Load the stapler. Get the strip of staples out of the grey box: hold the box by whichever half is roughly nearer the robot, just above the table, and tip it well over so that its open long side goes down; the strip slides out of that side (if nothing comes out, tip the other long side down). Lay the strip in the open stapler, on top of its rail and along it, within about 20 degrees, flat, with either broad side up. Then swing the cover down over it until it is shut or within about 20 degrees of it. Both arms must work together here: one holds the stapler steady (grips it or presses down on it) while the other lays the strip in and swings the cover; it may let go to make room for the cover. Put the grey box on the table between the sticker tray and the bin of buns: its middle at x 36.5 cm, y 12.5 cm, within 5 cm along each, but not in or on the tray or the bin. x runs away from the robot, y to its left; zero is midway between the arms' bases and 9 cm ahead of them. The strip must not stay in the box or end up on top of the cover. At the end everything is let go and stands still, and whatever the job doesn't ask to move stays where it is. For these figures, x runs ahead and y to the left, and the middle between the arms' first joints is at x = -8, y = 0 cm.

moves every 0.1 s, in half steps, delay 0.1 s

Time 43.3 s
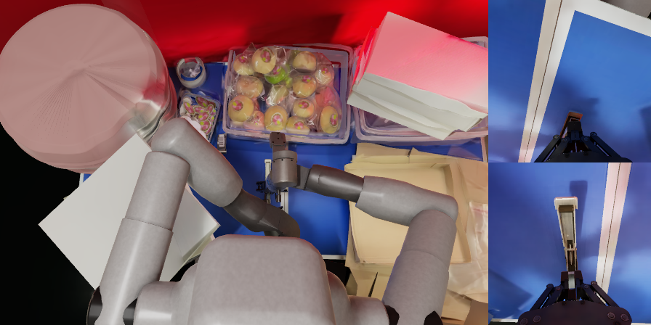C577 R518780290491599494600509498008e598697266 L517786275500598521405507468000e469670295

L500502500
L500500500
R498506498
R499514496 L500500500
R499520492 L500500500
R499520492 L500500500
R499516492
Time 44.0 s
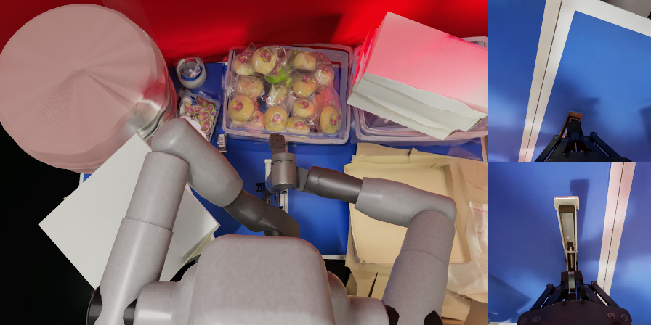C577 R518783289491599494600509498008e597698265 L517786275500598521405507468000e469670295

R501514496
R500510498e499494506
R500506500e499492508 L500502500
hold
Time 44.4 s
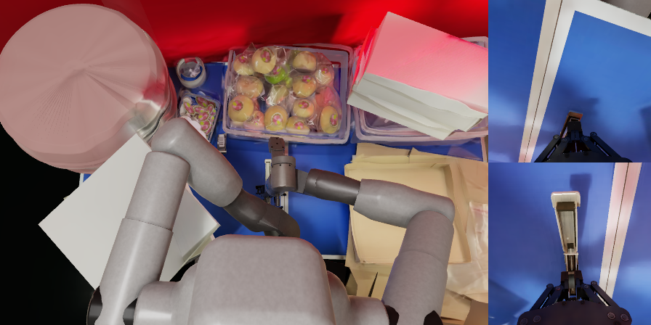C577 R518785288491599493600509498008e597699265 L518786275500598521405507468000e469670295

hold
R502500500498500500506
R502500500498500500506 L498502500
R500500502500500500505
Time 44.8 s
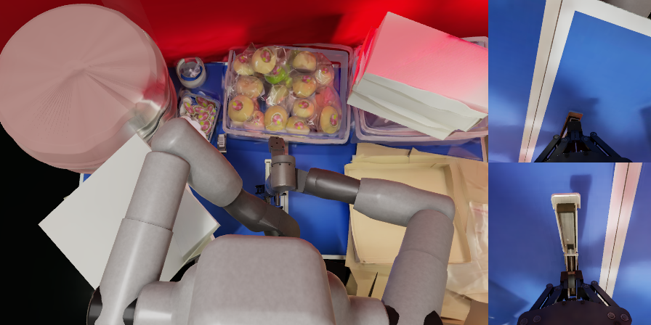C577 R518785288491599493600509498012e597698266 L518786275500598521405507468000e469670295

hold
hold
hold
L498504500
R500496500500500500511
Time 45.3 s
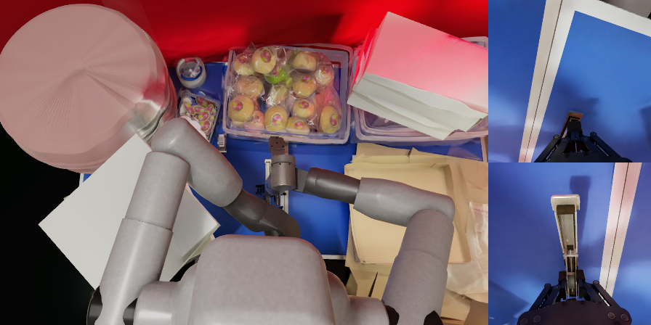C577 R518785288491599493600509498014e597698266 L518786275500598521405507468000e469670295

R500494500500500500511
R502484500500500500519 L498502500
R502474500500500500513 L498502500
R504480503500500498508 L498500500
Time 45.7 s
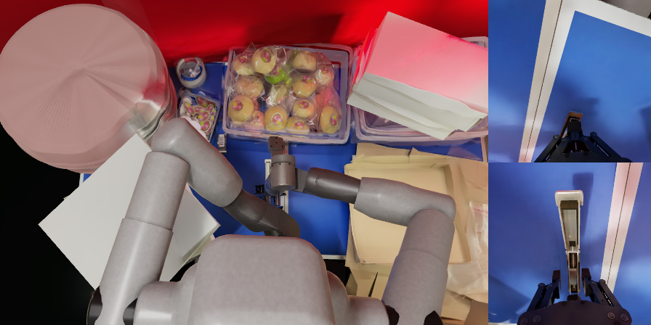C577 R517783288491599492600509499031e597698266 L518787275500598521405507468000e469670295

R504492503
R504498503
hold
hold
hold
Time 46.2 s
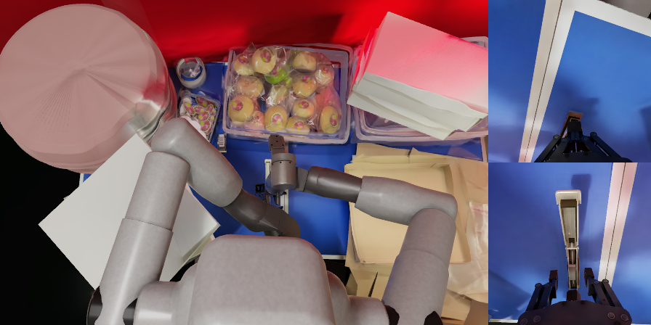C577 R518782288491599493600509499035e597697267 L518786275500598521405507468000e469670295

hold
L500502500
R498490524503502519537
R497478548505502537537
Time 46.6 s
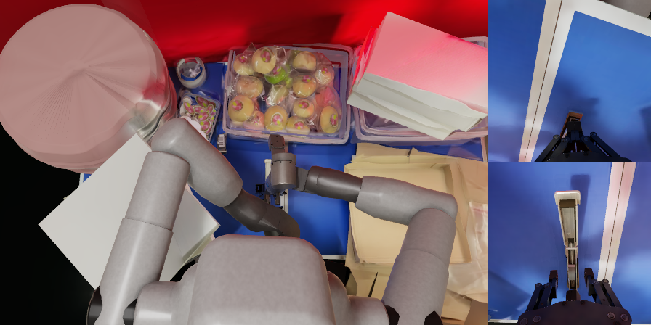C577 R517781290486599493599514499047e600696265 L518786275500598521405507468000e469670295

R504474567507506548525
R501476573506506552507
R505492576506506552500e532520448
R503504575506506552500e511534455
